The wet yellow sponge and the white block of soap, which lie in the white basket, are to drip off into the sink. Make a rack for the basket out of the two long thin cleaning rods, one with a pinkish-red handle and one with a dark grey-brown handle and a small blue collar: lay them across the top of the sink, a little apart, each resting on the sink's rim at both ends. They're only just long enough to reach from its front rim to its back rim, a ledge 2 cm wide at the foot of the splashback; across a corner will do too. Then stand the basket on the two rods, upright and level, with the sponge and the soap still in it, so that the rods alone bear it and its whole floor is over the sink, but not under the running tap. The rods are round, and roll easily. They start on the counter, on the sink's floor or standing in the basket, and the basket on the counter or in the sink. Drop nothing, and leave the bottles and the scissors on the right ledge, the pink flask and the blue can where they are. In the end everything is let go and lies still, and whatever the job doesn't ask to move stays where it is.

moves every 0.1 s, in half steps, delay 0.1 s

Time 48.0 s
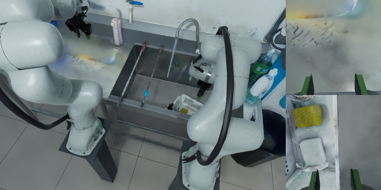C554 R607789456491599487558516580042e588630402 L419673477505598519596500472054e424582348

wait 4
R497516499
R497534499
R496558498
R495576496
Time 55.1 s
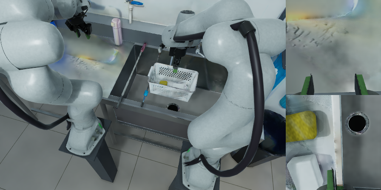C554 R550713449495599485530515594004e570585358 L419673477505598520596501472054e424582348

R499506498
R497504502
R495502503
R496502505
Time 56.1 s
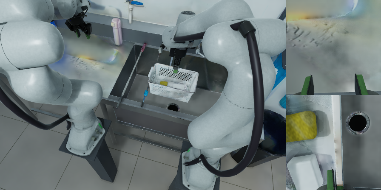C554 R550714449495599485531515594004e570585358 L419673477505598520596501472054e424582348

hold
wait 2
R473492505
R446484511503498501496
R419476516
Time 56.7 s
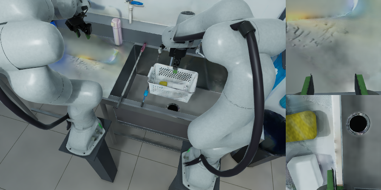C554 R548713448495599486530515594004e569585358 L419673477505598520596501472054e424582348

R406468521
R399466522502502499496
R430474518
R431476517
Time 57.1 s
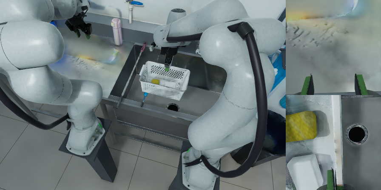C554 R534709450494599489528512595004e567585358 L419673477505598520596501472054e424582348

R431480520496502498496
R416478524
R430486523
R425490523
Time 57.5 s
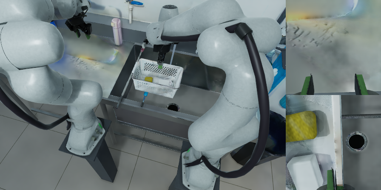C554 R524705451494599490527512596004e565585358 L419673477505598520596501472054e424582348

R422492525496502498496
R414490528
R431492525
R427500527497502495496
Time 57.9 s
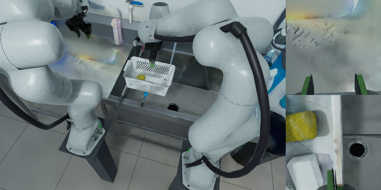C554 R512703453493599490526512596004e562587361 L419673477505598520596501472054e424582348

R424506529497502495496
R427510527497502495496
R435528527499502494496
R448544526499502494496
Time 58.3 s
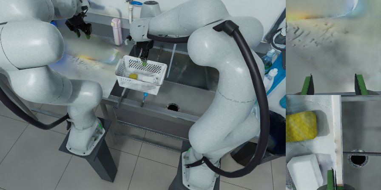C554 R501703454492599490526512596004e559589365 L419673477505598520596501472054e424582348

R469542526499504491496
R483546526500504493496
R492546526502502492496
R496540525503502494496
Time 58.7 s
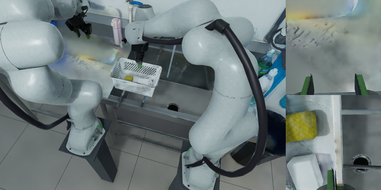C554 R497709454492599488526513596004e556592369 L419673477505598520596501472054e424582348

R497536523503502494496
R499532522503502494496
R500522519502502492496
R500520519502502492496
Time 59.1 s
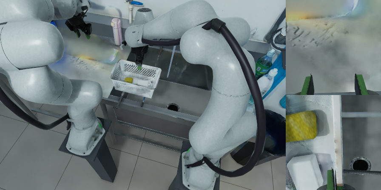C554 R497713455492599488526513596004e555593371 L419673477505598520596501472054e424582348

R500520519502502492496
R500522519503502494496
R500522519503502494496
R500524519503502494496
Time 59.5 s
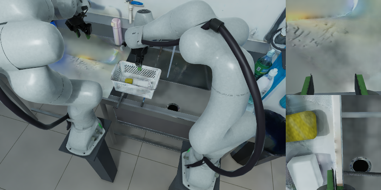C554 R496715455492599488526513596004e555594371 L419673477505598520596501472054e424582348

R501524518503502494496
R501520518503502494496
R502516515503502494496
R502512515502502492496
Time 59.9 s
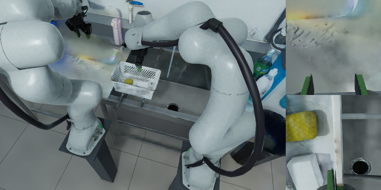C554 R496717456492599488526513596004e555595372 L419673477505598520596501472054e424582348

R502508515502502492496
R502508515502502492496
R502508515501502495496
R501508513
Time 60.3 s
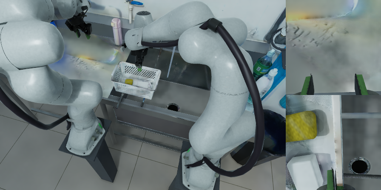C554 R497717456494599489527512596004e554595373 L419673477505598520596501472054e424582348

R499506510
R500504507
hold
R504500500
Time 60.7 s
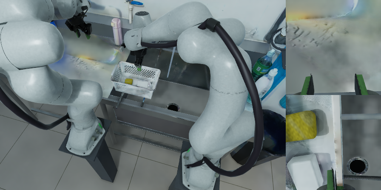C554 R496718458494599490527511596004e554596374 L419673477505598520596501472054e424582348

R505500497
R505500497
R502500496
R502500496
